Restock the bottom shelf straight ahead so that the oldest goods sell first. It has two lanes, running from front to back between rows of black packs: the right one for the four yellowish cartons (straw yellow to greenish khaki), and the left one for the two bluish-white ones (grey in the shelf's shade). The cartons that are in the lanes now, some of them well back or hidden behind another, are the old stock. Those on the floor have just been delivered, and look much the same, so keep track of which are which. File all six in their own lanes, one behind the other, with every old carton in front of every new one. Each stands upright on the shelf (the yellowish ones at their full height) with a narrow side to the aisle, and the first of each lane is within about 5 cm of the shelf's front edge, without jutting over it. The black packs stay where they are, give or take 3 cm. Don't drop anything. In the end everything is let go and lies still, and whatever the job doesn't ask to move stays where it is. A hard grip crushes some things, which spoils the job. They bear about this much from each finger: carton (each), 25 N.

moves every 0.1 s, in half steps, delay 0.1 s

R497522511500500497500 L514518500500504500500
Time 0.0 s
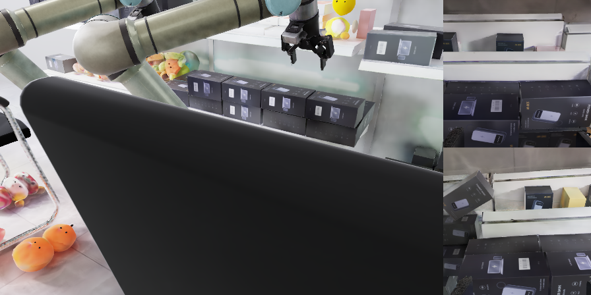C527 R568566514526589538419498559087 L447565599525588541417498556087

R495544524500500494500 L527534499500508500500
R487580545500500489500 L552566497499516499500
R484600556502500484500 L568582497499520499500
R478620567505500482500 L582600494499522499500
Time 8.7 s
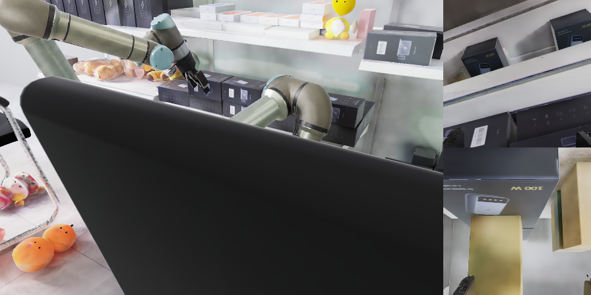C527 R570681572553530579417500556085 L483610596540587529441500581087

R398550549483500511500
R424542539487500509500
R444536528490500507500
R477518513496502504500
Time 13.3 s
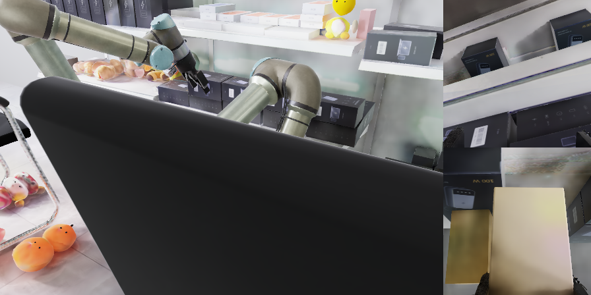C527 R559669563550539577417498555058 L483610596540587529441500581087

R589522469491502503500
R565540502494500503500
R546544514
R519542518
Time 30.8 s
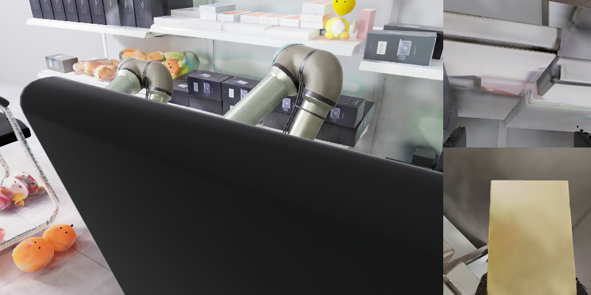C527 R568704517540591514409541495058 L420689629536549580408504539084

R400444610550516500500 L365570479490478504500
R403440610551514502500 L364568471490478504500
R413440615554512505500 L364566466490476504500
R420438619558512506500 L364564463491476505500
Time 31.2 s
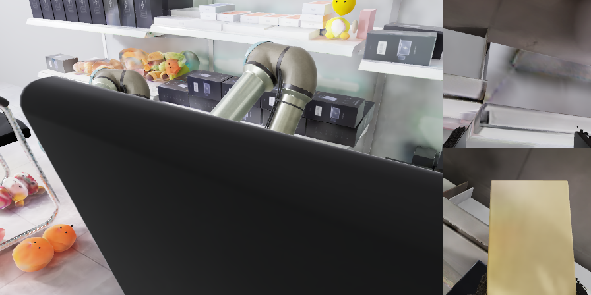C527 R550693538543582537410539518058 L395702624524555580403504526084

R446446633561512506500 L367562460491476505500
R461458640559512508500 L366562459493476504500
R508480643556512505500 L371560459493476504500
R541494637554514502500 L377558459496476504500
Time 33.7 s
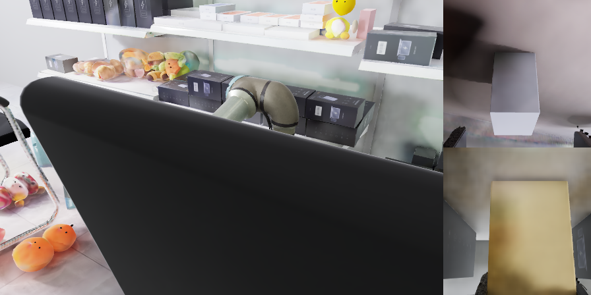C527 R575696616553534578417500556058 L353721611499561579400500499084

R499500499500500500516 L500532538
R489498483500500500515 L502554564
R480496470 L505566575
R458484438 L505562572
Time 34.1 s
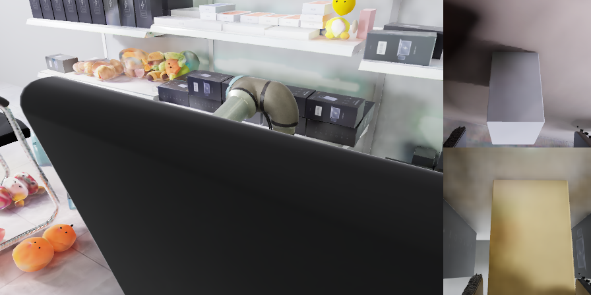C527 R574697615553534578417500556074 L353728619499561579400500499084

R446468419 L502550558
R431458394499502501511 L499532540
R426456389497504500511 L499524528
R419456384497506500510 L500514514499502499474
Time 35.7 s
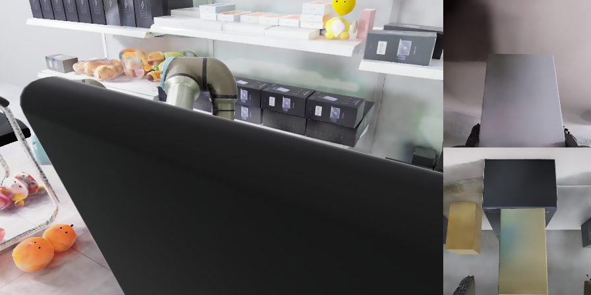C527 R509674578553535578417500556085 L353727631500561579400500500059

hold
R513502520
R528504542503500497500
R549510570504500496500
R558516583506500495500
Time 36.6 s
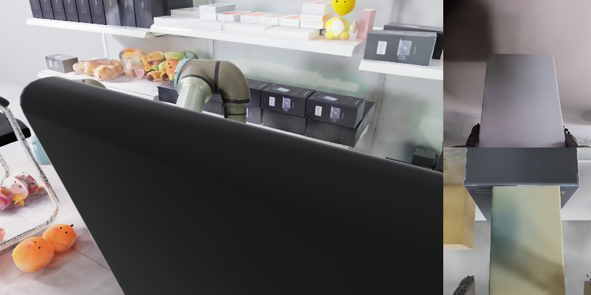C527 R522677596554530579417500556085 L353727631500561579400500500059

R511506515499500501474
R505504509499500501474
R501500501500500500475
R501498501500500500492
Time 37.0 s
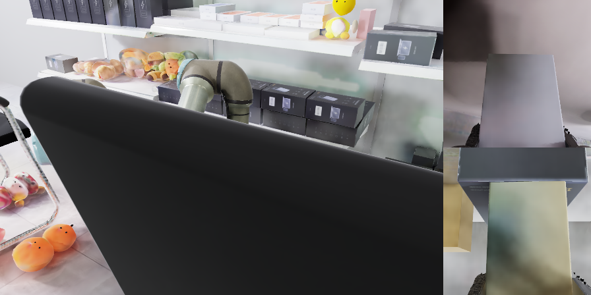C527 R524678599554531578417500556063 L353727631500561579400500500059

R496484493
R492474486
R492476488
R496488496
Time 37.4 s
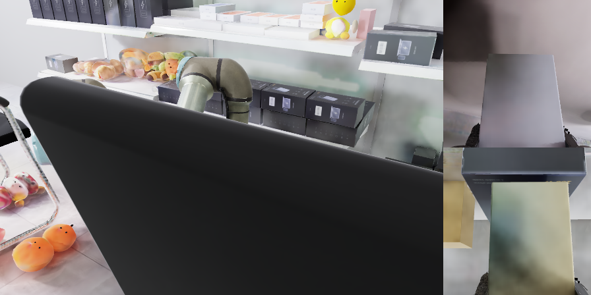C527 R523675598553531578417500556059 L353727631500561579400500500059

hold
hold
R498478483504500496500
R498456466506500495500
R528456439507502493500
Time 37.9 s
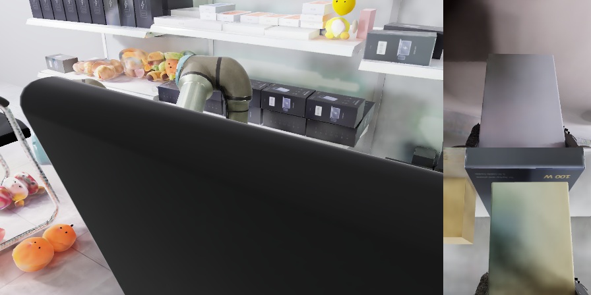C527 R523673596554530579417500556059 L353727631500561579400500500059

R558472424503504494500
R599506427499506496500
R618526439494504497500
R620564478496502501500
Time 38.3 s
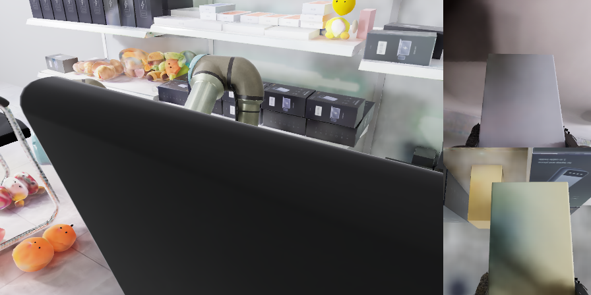C527 R535669584557527578419502558059 L353727631500561579400500500059

R604588509497498503500
R581606545498496507500
R572608553497494506500
R552584555498496504500
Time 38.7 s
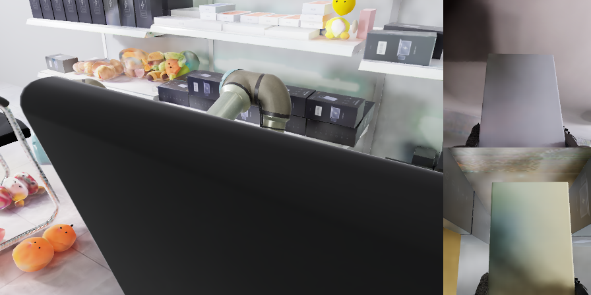C527 R553684586555529578418501557059 L353727631500561579400500500059

R544560550
R532530546
R534518548
R534508548
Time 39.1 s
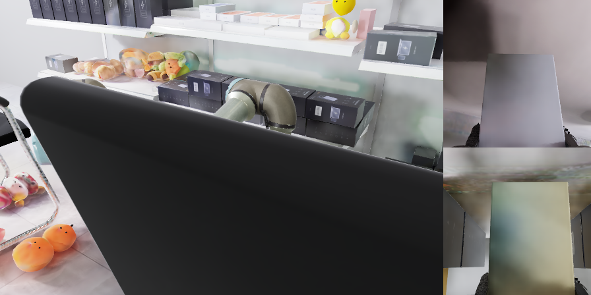C527 R561694596554530579417500556059 L353727631500561579400500500059

R535504549
R538500555
R540498561
R542498562
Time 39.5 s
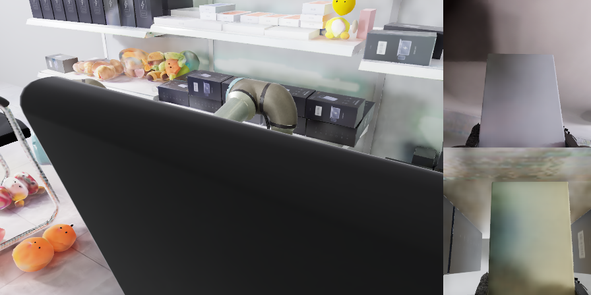C527 R567696606554531579417500556059 L353727631500561579400500500059

R542498559
R533504544
R523510530
R509512513
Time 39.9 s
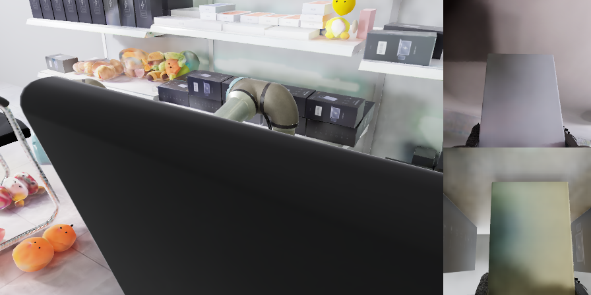C527 R574696615554530579417500556059 L353727631500561579400500500059

R504508504
hold
hold
R499502499499500501515 L523484495501500499500
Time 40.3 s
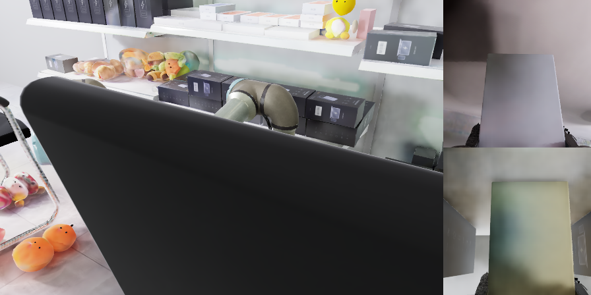C527 R575696617554530579417500556059 L353727631500561579400500500059

R497502497499500501515 L544466489506502497500
R488498481499500501515 L583438483510506496500
R477490467 L601422479514508495500
R455474438 L618414474516512493500
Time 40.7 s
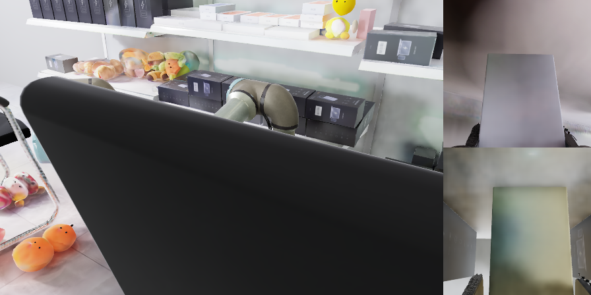C527 R574697614554532578417500556074 L363719629502558582400501502059

R440462422 L620412473517514492500
R423442403496500504511 L625414473516520491500
R414434397493500507511 L630416475516522488500
R418430383490500510511 L638428478513528485500
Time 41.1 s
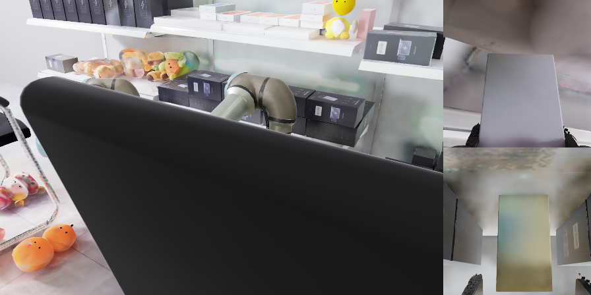C527 R562690599553534578417500556079 L385702624514548587401506512059

R426436377487500509500 L644440481510532485500
R446438367484502509500 L649462478505536485500
R461436364483502511500 L652478475500538486500
R501442376484502509500 L653496461495542486500
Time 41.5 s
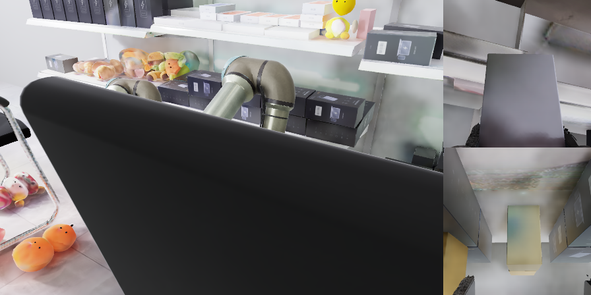C527 R549679576551544574418500557085 L412692620536540584407514533059

R532444391486502508500 L650504453491544487500
R582454415491502503500 L646508437486544488500
R608460429 L642508430485544490500
R599470448501498499500 L641506428486542491500
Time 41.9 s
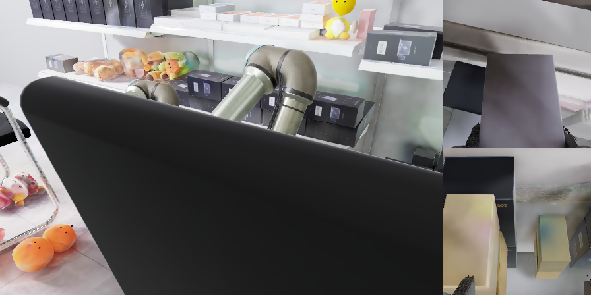C527 R557669556550552569418501558085 L439692611560541569420524555059

R569474454506496497500 L641506431488542493500
R530486477504496499500 L647498455490532501500
R515494489 L649492481493524507500
L646482522499504520500
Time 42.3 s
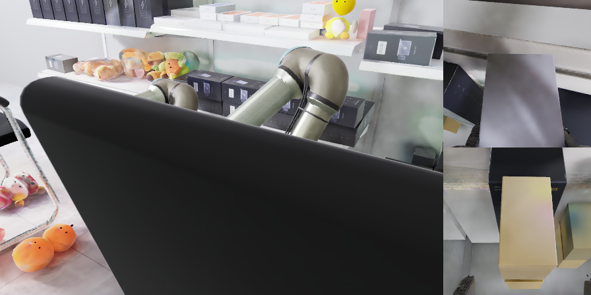C527 R569665549549550571417500556085 L465692601575544549436531570059

L640480547505492526500
L632484574512476536500
L624494586514470539500
L604516597513472534500
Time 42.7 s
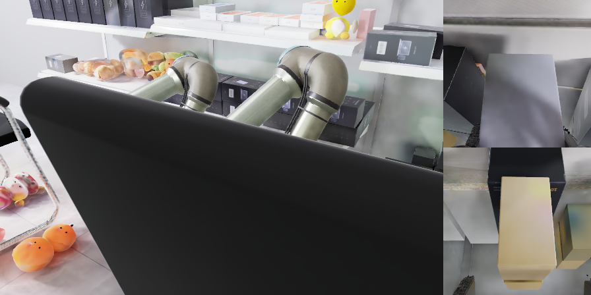C527 R569665549548550571417500556085 L488690608566554553429519568059

L587534602508478529500
L559546587502488517500
L544538571500494508500
L524532543
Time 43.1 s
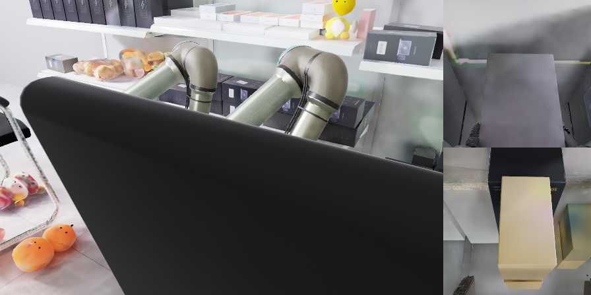C527 R569665549549550571417500556085 L505695626545561565418500557059

L517528527
L508516509
L504508504
hold
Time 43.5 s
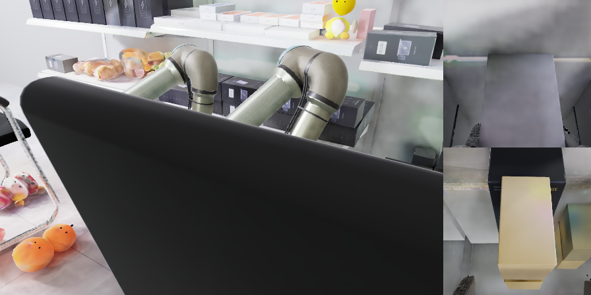C527 R569665549549550571417500556085 L508700633544562565417500556059

hold
R507526513 L501502499500500500515
R515550525 L500502497500500500515
R521572537 L489498483500500500515
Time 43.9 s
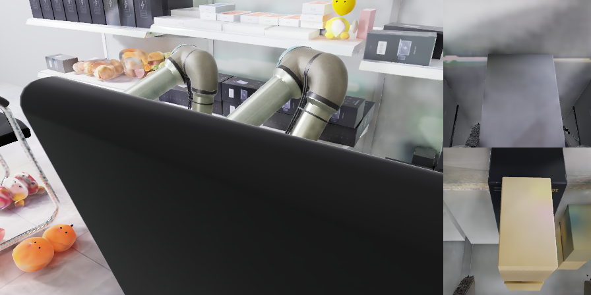C527 R570668550549550571417500556085 L508700633544562565417500556065

R524572538 L480494467
R519558532 L461482438501500499500
R513540523 L452470419504500496500
R505520511501500501474 L438458413513502488511
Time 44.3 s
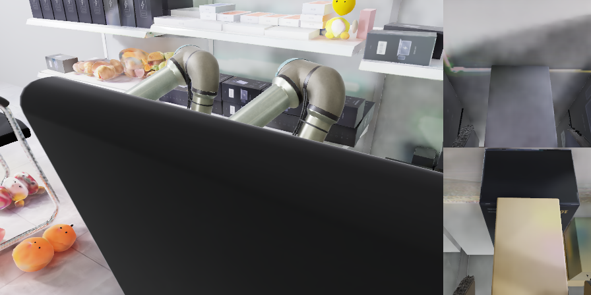C527 R574679557549550571417500556085 L504698625545561565417500556074

R503512506500500500474 L435452419522504480511
R500504500500500500474 L426456441529504475511
R500502500500500500491 L419464458531504474500
R495488494 L398460494532502476500
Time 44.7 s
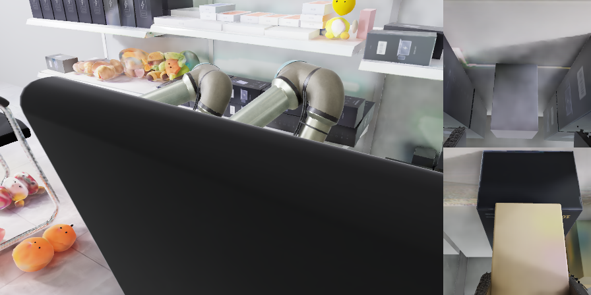C527 R575681558549550571417500556059 L491689612553544572419503558085

R491476487 L381450516532498478500
R493476490 L373442531527494485500
R499490496 L377442530523494489500
L402456512514496498500
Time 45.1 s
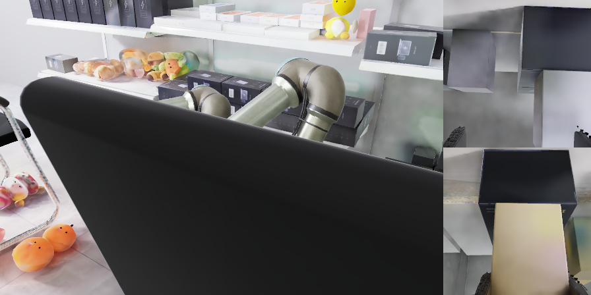C527 R573678556548551571417500556059 L470680614557523579418502558085

L424470497507496502500
L464488490
L483494497
hold
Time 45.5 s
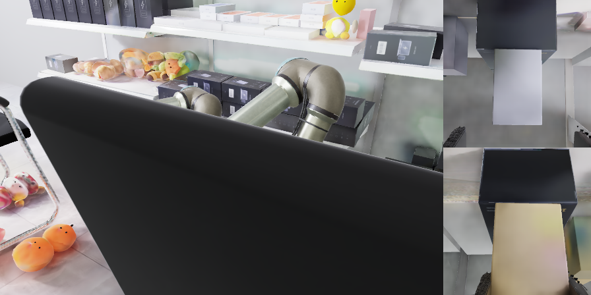C527 R573678556549550571417500556059 L458675615555519581417500556085

hold
R480478499501500499500 L513504520
R462456500504500499500 L527510541
R426454526507496502500 L546516569
R406468549508494503500 L555520582500502500500
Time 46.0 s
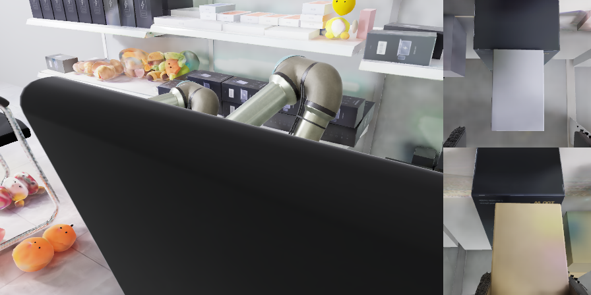C527 R569673556549549572417499556059 L461676619555520581417500556085

R396502579507492504500 L551516578
R405526589505494506500 L542512565
R446564597500498503500 L528508542
R483586596496504498500 L522506532
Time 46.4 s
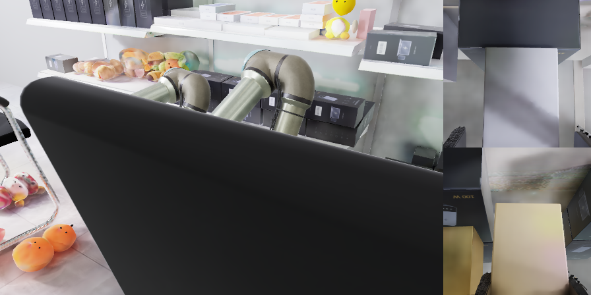C527 R552674570544547576415495552059 L470679632555520581418500557085

R524602593492508494500 L512502516501500499474
R537604589490508495500 L507500510501500499474
R543582572493504498500 L500498503500500500474
R536560559 L499498501500500500489
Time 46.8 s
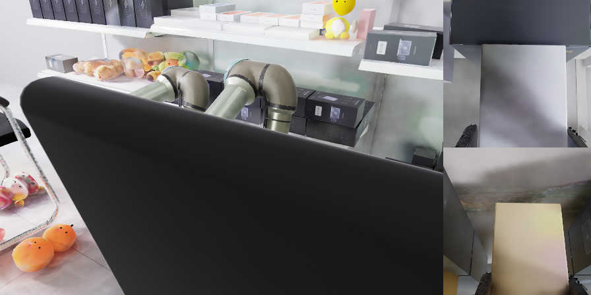C527 R555692587548550572417499556059 L472680635556519581418500557064

R524536538 L495486494
R517530527 L492472488
R508516512 L492476488
R504508504 L499488496
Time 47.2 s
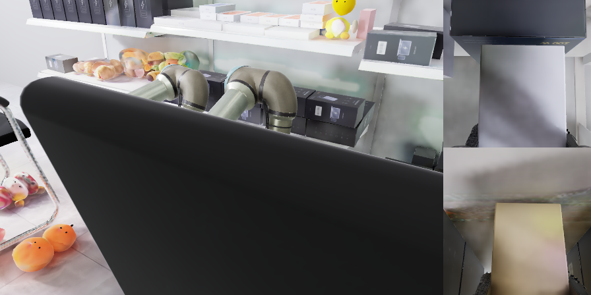C527 R560699594548550572417500556059 L471677634555519581418500557059

hold
hold
hold
R497502497500502500515
R497502497500502500515
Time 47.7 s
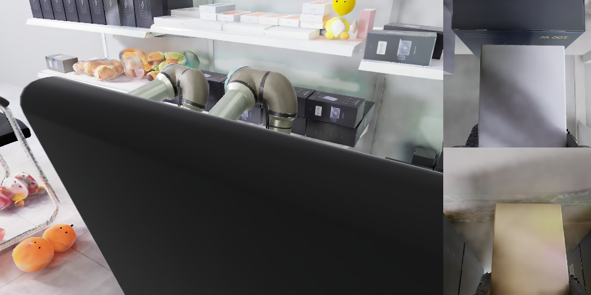C527 R560699595548550572417500556059 L471677634555519581418500557059

R488498481500502500515
R478492471
R463482449
R457474439501498499500
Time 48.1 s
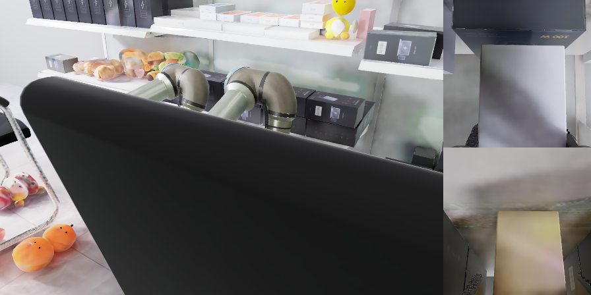C527 R558699591549550571418500557074 L471676634556519581418500557059

R470450430506498495511
R489432433509498492511
R541434429515500489511 L506480489500500497500
R576446426519500488500 L514458476502502496500
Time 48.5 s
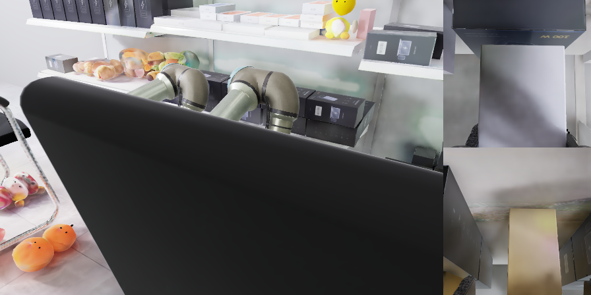C527 R554690578550546574417500556084 L471676634556519581418500557059

R604464424520502487500 L534454446502506493500
R603472428520502487500 L549470424502508493500
R585482445516502491500 L564506402500510494500
R565486458513500491500 L567534396499510496500
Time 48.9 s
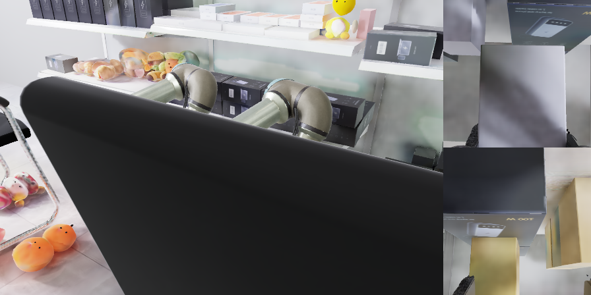C527 R571683565553532578417500556085 L478670623559516579420503560059

R530492480506500495500 L557576414497504500500
R513496491 L545600436496498504500
L538612473498490507500
L540608493500486508500
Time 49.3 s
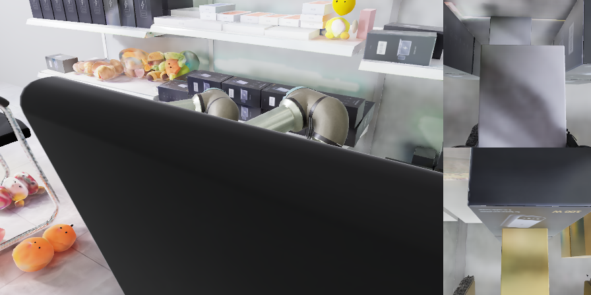C527 R577682561554528579417500556085 L488683609560518578421503561059

L538578520501488507500
L533552529501494504500
L522528532
L516522523
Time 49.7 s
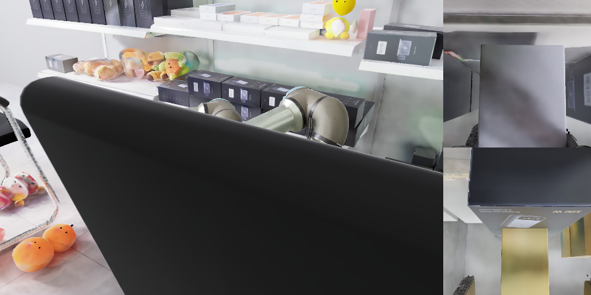C527 R577682561554528579417500556085 L494697612555519581417500556059

L505512511
L501506504
hold
hold
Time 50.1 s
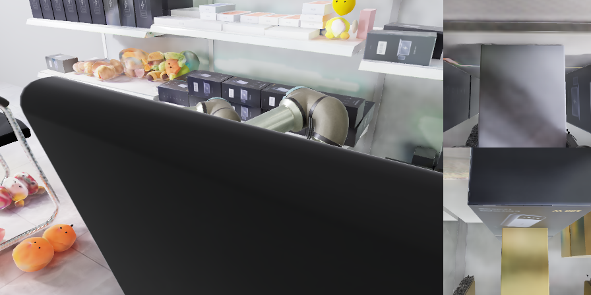C527 R577682561554528579417500556085 L496699614555519581417500556059

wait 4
L499500501500500500515
L500500500500500500515
L493482490500500500515
L488466481
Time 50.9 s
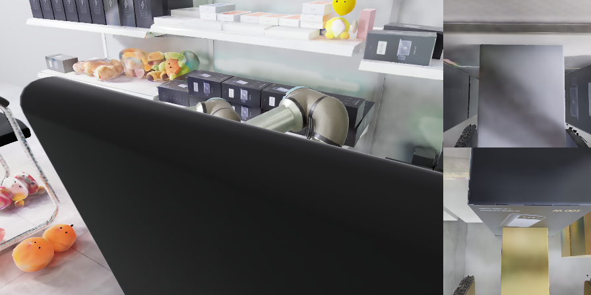C527 R577682561554528579417500556085 L496698614555519581417500556072

L477440475497504500500
L471426475496506501500
L453432494488514511511
L443448515481520518511
